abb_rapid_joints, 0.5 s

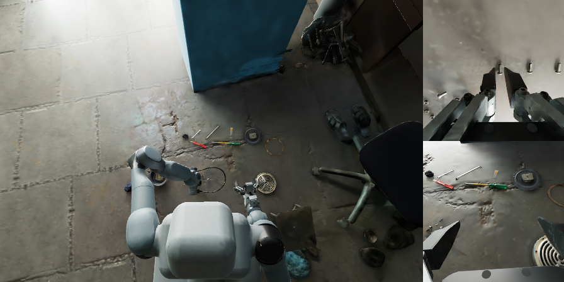R joints -115 72 28 122 11 -13 3, 296 -216 228, 80 11 -59, 14 -99 2, 101. L joints -7 -76 114 -85 23 6 34, 287 93 14, 1 0 -100, 0 100 0, 12. Camera 77 -24 1554, 33 0 -94, 0 -100 0
T_ROB_R: MoveAbsJ [-114.8,72.2,27.7,122.4,11.3,-13.3,3.4], vmax, fine, tool0;
T_ROB_R: g_MoveTo 101.4;
T_ROB_L: MoveAbsJ [-7.0,-76.2,114.0,-85.1,23.3,5.6,34.2], vmax, fine, tool0;
T_ROB_L: g_MoveTo 12.4;

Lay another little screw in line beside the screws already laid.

T_ROB_L: MoveAbsJ [-9.7,-78.3,111.7,-83.0,27.2,-3.3,35.9], vmax, fine, tool0;
T_ROB_L: g_MoveTo 12.7;
